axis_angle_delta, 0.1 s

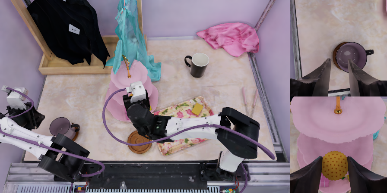R 266 61 184, 94 28 -18, 28 -96 -1, 43. L 175 432 206, 79 -13 -60, -11 -99 8, 29. Camera -180 -23 954, 50 4 -86, 1 -100 -5

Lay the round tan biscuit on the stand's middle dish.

right position: -0.1 -0.2 -0.5; rotation: -0.97 0.25 0.04 1.3; gripper: 0.0
left position: 0.0 0.0 0.0; gripper: 3.0
